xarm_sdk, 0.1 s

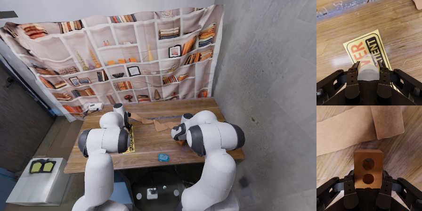R 486 -268 39, 0 0 -100, -80 -60 0, 48. L 627 241 59, -1 0 -100, -25 -97 0, 37. Camera -74 -26 1088, 69 -4 -72, -9 -100 -3
right.set_servo_cartesian([486.0, -268.0, 39.5, 179.9, -0.1, -53.2])
right.set_gripper_position(478)
left.set_servo_cartesian([626.7, 241.4, 59.1, -179.9, 0.4, -14.3])
left.set_gripper_position(368)

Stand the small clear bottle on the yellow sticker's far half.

right.set_servo_cartesian([485.4, -267.8, 39.1, 180.0, 0.0, -53.2])
right.set_gripper_position(79)
left.set_servo_cartesian([626.5, 241.5, 59.4, -179.8, 0.4, -14.2])
left.set_gripper_position(0)
